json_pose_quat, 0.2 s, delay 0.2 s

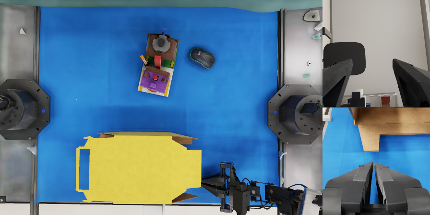R -237 -153 26, -1 90 -43, 100 1 -2, 0. L -214 269 473, -77 -64 4, 1 5 100, 46. Camera 3 -3 722, 2 0 -100, 2 -100 0
{"right": {"position": [-0.237, -0.153, 0.026], "rotation": [0.383, -0.599, -0.596, -0.372], "gripper": 0.000}, "left": {"position": [-0.214, 0.269, 0.473], "rotation": [0.659, 0.622, -0.303, -0.295], "gripper": 0.046}}

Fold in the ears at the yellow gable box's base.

{"right": {"position": [-0.236, -0.152, 0.021], "rotation": [0.385, -0.593, -0.594, -0.383], "gripper": 0.001}, "left": {"position": [-0.219, 0.265, 0.415], "rotation": [0.633, 0.650, -0.314, -0.281], "gripper": 0.040}}
